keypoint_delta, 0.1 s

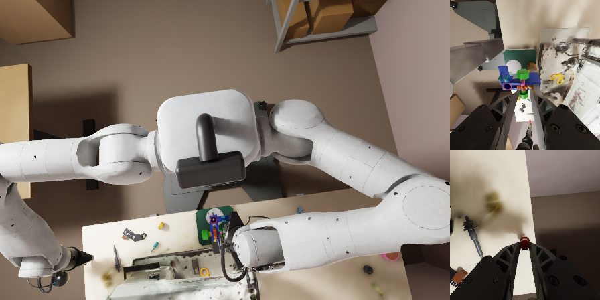R -524 1017 -255, 1 96 -26, -100 0 -3, 16. L 3 847 -137, -33 94 -6, 11 -2 -99, 24. Camera 1047, 0 99 16, 100 0 0

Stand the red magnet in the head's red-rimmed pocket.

R500497500485501500516501501 L506502499504500496501499505
